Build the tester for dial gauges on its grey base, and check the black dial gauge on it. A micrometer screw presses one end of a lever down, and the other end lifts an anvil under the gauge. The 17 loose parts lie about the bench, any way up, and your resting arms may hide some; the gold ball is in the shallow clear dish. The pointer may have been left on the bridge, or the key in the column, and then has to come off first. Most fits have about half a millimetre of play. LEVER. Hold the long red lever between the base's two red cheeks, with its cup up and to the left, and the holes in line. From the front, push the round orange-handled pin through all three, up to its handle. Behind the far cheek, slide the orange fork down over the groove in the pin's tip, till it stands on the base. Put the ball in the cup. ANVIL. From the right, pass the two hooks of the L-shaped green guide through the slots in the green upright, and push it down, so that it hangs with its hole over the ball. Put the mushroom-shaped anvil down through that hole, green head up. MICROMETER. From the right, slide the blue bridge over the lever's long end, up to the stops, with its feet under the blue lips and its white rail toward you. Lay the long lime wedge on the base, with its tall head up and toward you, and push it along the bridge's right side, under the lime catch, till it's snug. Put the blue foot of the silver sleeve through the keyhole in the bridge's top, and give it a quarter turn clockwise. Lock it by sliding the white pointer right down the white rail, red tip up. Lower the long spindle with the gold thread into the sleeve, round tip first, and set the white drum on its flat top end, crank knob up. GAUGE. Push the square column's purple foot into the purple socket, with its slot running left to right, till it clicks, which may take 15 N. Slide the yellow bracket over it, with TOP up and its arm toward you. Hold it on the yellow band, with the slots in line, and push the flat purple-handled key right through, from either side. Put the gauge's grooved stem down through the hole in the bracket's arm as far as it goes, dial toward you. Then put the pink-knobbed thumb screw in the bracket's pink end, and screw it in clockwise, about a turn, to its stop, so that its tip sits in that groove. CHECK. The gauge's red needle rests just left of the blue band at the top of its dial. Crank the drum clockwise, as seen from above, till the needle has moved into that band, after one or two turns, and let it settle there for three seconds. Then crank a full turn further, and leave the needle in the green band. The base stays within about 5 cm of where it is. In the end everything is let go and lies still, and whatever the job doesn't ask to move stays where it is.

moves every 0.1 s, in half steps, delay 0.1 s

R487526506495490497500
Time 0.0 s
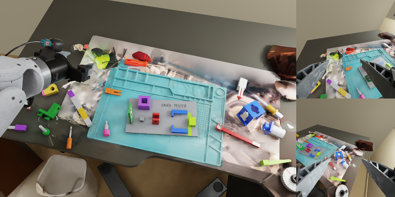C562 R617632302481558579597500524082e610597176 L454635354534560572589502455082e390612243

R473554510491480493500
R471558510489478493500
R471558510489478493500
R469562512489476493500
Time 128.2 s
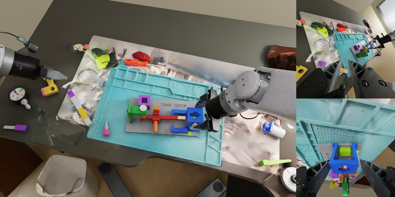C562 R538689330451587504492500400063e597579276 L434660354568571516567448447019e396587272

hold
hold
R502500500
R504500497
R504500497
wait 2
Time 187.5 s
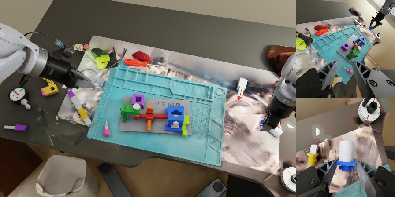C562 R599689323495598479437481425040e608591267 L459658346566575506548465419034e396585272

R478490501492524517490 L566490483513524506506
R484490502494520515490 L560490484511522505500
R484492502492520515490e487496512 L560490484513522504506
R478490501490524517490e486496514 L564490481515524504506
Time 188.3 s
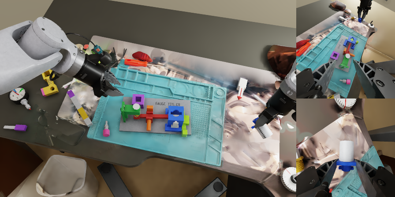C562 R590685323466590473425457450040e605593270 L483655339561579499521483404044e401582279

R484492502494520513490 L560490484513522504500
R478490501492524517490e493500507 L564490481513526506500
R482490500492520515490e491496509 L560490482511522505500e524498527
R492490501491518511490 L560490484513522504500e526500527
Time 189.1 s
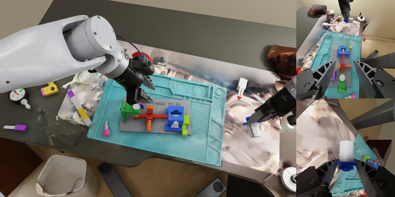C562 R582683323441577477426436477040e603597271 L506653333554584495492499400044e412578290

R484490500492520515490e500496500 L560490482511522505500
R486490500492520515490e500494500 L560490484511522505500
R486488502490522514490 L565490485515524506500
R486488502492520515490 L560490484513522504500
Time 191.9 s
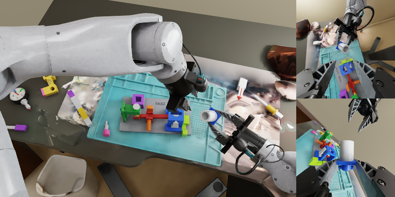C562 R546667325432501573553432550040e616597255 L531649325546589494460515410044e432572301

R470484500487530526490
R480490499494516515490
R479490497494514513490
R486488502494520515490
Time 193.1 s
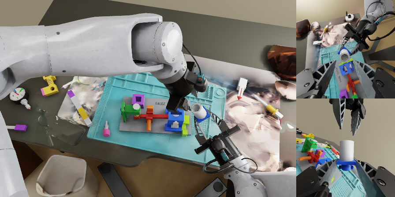C562 R538664325460498592582456535040e613604257 L531649325546589494460515410044e432572301

R494494501499504504490
R498496502
R500494502
R502494502
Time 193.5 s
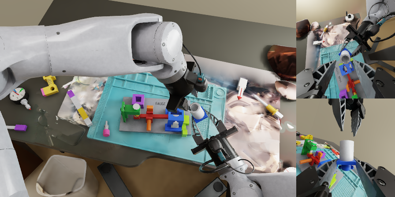C562 R537664325461498592584457534040e612605258 L531649325546589494460515410044e432572301

R503494504
R503496504
R500496502
hold
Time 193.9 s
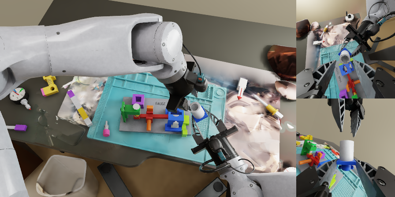C562 R537663325461498592584457534040e612605257 L531649325546589494460515410044e433572301

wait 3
L506516499
L510528499498498498500
L510534497
L504524499
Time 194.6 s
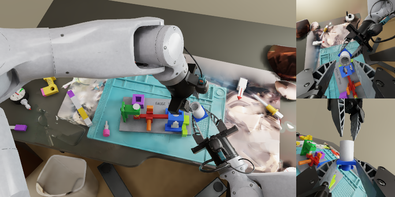C562 R537663325462498592584457534040e612605257 L533653325547588494461514409044e434574302

L504520499
L504518499
L504520497
L504518499
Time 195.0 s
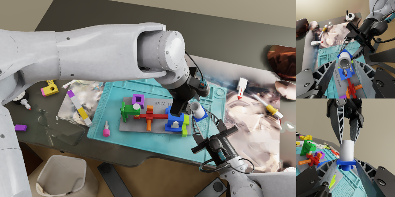C562 R537663325462498592584457534040e612605257 L534655325547588493461514409044e435576303

L504518499
L504518499
L502516500
L500510500500498500460
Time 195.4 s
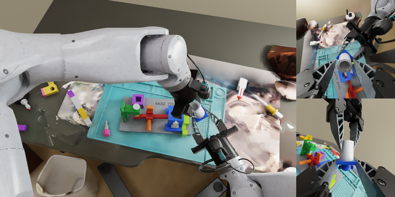C562 R537663325462498592584457534040e612605257 L536658325547588493461514409044e436577303

L498506502500498500460
L498506500500500500466
L498506500500500500466
L496504501500500500466
L496504501
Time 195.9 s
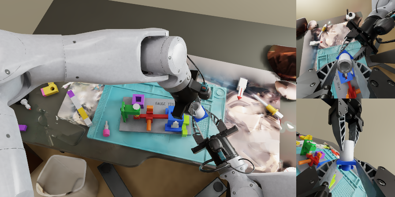C562 R537663325462498592584457534040e612605257 L536658325548588493461514409035e436577303

L498504500
L498504500
L498504500
L498504500
L498504500
L498504500
L498504500
R500500500502500500514 L498504500
R500500500502500500510 L498504500
R500500500500500500508 L496504501
R502506500
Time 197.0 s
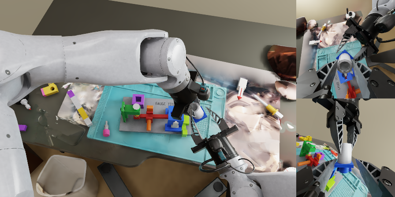C562 R537662326461496592584458533050e612605258 L535659325547588493461514409035e436577303

R502506500 L502496500
R502506500 L502496500
R502506500 L502496500
R502504500 L502496500
L502496500
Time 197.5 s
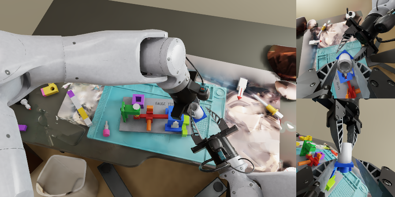C562 R537663326462497592584457534050e613605257 L535659325547588494461514409035e436577303

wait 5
R509502477
R520502453
R541502448490500497500
R558500456483502494500
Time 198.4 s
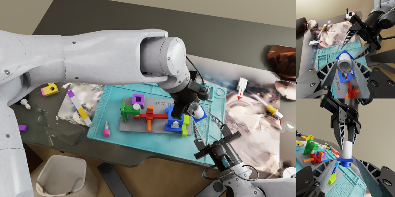C562 R541664318460500592583457536050e616603252 L535659325547588494461514409035e436577303

R549492477489504495500e535468435
R553490503483502494500e532456427 L491504507503508510490
R564488522473500492500 L484510512507516519490
R558478524483502492500 L486510516506512517490
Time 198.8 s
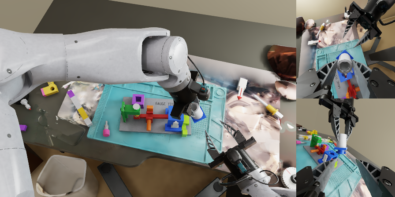C562 R551666316460519590580460544050e622595238 L534659326541591493455513412035e439576304

R558472528485502492500 L484510514506512517490
R564484525473500492500 L478512517509518521490
R558474526483502494500 L484510516508514517490
R558470528485502494500 L484510516508512517490
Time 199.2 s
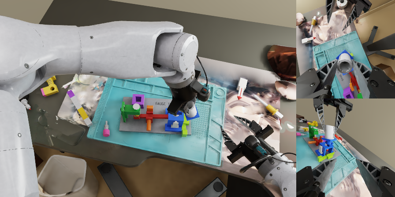C562 R562663320461535585577463551050e625590221 L531661328530595493445511418035e445572304

R564484527474500489500 L480512517509516521490
R559474530485504492500 L484508514506514517490
R554474529487502494500 L484508516506512517490
R553486521479500493500 L482510517507514519490
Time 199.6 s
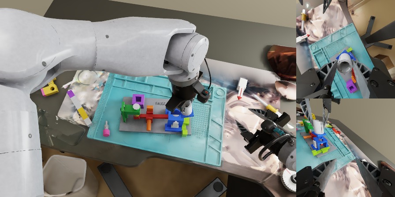C562 R572663322462552577575468558050e625592212 L528662330517598495435507424035e451569305

R556482527483500490500 L484510514506514517490
R531484520491500495500 L489506512505508509490
R524490515493500495500 L489512510505504507490
R524494511489498495500 L489516510503504510490
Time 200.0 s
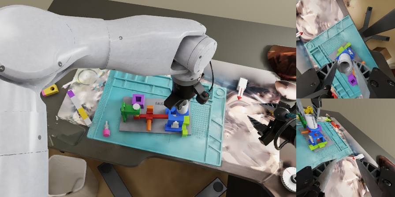C562 R580662325465562571574472561050e625591212 L526664332509600498430505429035e456568304

R526490515491500495500 L491518509503506510490
R522490513493500495500 L491516507503506508490
R515492508494498497500 L491514505503504506490
R513492508 L493510505
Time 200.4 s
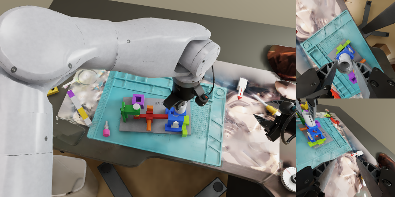C562 R584661327466567566573474564050e625589214 L525666333504600499427502432035e459568305

R511494509498500498500 L493510505501502504490
R509496507496500499500 L493510507501502504490
R509494507495500497500 L493510505503502506490
R511494509495500497500 L493510505503502506490
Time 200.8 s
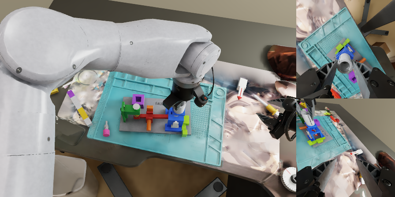C562 R586661328467570564572476564050e625588216 L524667333502600500426501433035e460569305

R507494507 L493508505
R503494506 L495506505
R498496502 L494504503
R498496502 L494504503
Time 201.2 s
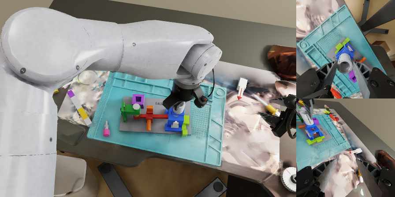C562 R587661328467571563572476565050e625587217 L524668333501600500425501434035e461569305

R498496502 L494504503
R498496502 L494504503
L496502503
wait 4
L500502502500500498490
L498506502499500496490
L498510502
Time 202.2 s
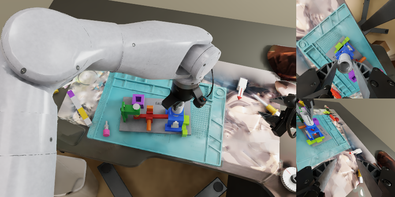C562 R587660328467571563572476565050e625587217 L523668334501600501425501434035e460569305

L500512498
L502514498
L502514498
L502514500
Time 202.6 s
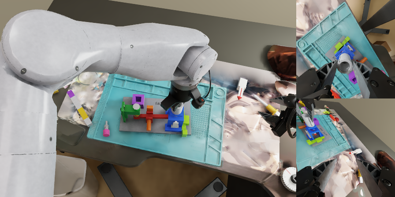C562 R587660328467571563572476565050e625587217 L523671334502600500425502434035e460571305

L500514500
L500514500
L500514500
L500514502
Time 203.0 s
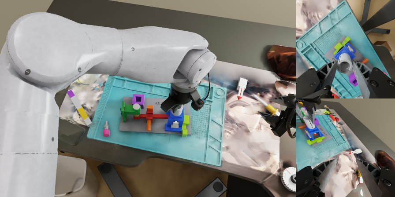C562 R587660328467571563572476565050e625587217 L523673334502600500425502434035e460572305

L500510502
L500504500
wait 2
L500502500500516500490
L500502500500532500490
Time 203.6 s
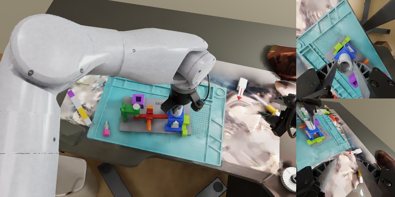C562 R587660328467571563572476565050e625587217 L523674334502600500422502437035e461572306

L500500502500538500490
L500500502500538500490
L500500500502538500490
L500500500502538500490
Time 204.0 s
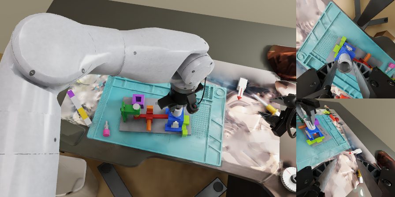C562 R587660328467571563572476565050e625587217 L523674334502600500408502461035e461572305

L500500500500538500490
L500500500500538502490
L502500502500538502490
L502500502500538500490
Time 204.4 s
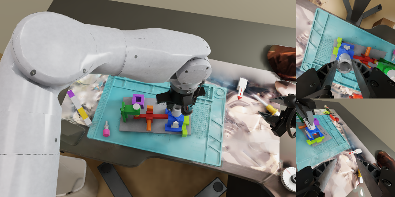C562 R587660328467571563572476565050e625587217 L524674334501600499401501489035e462571305

L500500500500538500490
L500500500502538500490
L502500500502538500490
L502500500500538500490
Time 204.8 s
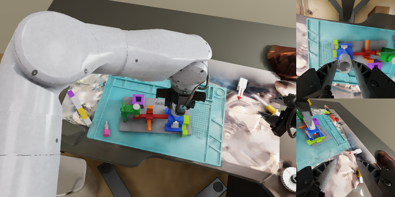C562 R587660328467571563572476565050e625587217 L524674334501600499402501517035e462571305

L502500500500538500490
L502500500500538500490
L502500500500538500490
L502500500500538500490
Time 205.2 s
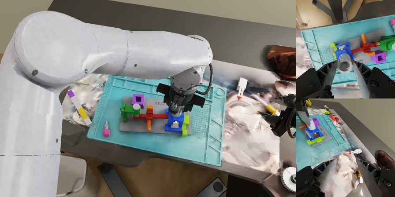C562 R587660328467571563572476565050e625587217 L524674334501600499410501545035e462571305

L502500500500538500490
L502500500500538500490
L502500500500536498490
L502500500500536498490
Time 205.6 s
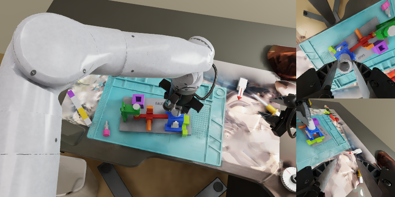C562 R587660328467571563572476565050e625587217 L524674334500600499427501568035e462572305

L502500500500520500490
Le506494497
Le508490497
hold
